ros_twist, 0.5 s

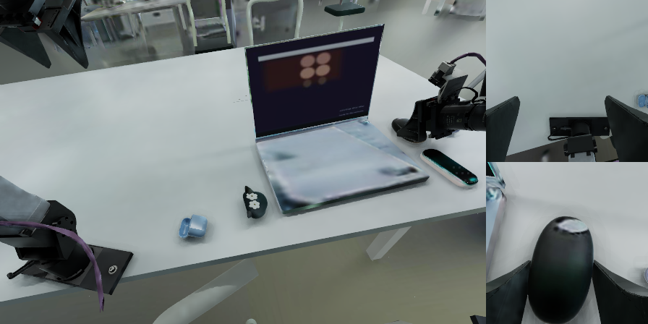R 480 -320 20, 74 46 -49, 52 -86 -2, 61. L 273 443 299, 44 1 -90, -1 -100 -1, 87. Camera -79 6 420, 67 20 -71, 20 -98 -9

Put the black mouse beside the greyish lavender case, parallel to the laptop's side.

right_twist: {linear: {x: 0.001, y: -0.002, z: -0.002}, angular: {x: -0.01, y: -0.01, z: -0.01}}
right_gripper: {position: 0.081}
left_twist: {linear: {x: 0.000, y: 0.000, z: 0.000}, angular: {x: 0.00, y: 0.00, z: 0.00}}
left_gripper: {position: 0.087}
